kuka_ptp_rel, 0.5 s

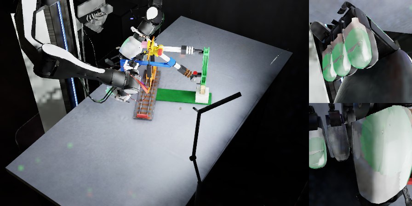R joints -23 -85 85 34 -82 41, 284 14 90, -2 94 -33, 59 28 76, 11, tips 34 90 71, 35 54 74, 22 75 8, 38 73 -4, 53 71 -16. L joints 37 -51 43 118 -39 -23, 186 157 49, -57 33 -76, -10 -94 -33, 33, tips 26 -103 79, 26 -43 81, 19 -74 16, 36 -73 4, 52 -73 -7. Camera 999 -866 1044, -40 59 -70, 83 56 0

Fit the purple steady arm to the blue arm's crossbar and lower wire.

R: PTP_REL {A1 0.15, A2 0.42, A3 -0.68, A4 -0.05, A5 0.08, A6 0.28}
R: GRIP(0.0)
L: GRIP(39.3)
